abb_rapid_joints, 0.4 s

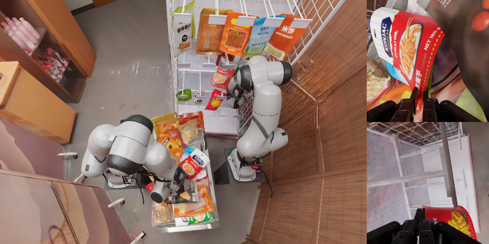R joints 14 32 -19 -139 -33 191 139, 539 -409 97, 32 -8 -94, -90 28 -33, 2. L joints -99 30 -11 -147 97 138 -83, -43 29 53, 52 -32 -80, -67 43 -61, 12. Camera -244 9 1275, 42 -3 -91, -5 -100 1
T_ROB_R: MoveAbsJ [14.5,32.0,-19.1,-139.3,-32.6,190.6,139.3], vmax, fine, tool0;
T_ROB_R: g_MoveTo 2.0;
T_ROB_L: MoveAbsJ [-99.2,29.7,-11.0,-147.1,96.9,138.0,-82.7], vmax, fine, tool0;
T_ROB_L: g_MoveTo 12.1;

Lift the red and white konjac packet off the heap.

T_ROB_R: MoveAbsJ [14.5,32.1,-19.1,-139.3,-32.6,190.6,139.3], vmax, fine, tool0;
T_ROB_R: g_MoveTo 17.1;
T_ROB_L: MoveAbsJ [-100.3,29.5,-11.4,-147.3,96.0,135.9,-83.2], vmax, fine, tool0;
T_ROB_L: g_MoveTo 0.3;
